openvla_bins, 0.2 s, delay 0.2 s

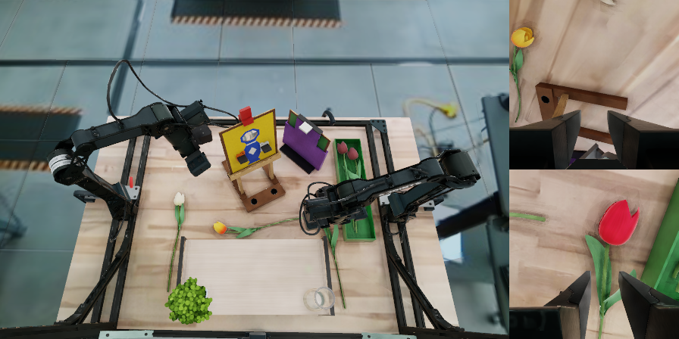R 238 168 986, -1 42 91, 98 -17 9, 23. L -172 -22 984, 31 49 82, -49 -65 58, 27. Camera 1040, 0 -42 -91

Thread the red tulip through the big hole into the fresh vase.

128 128 128 129 127 128 76 113 155 133 125 91 84 82
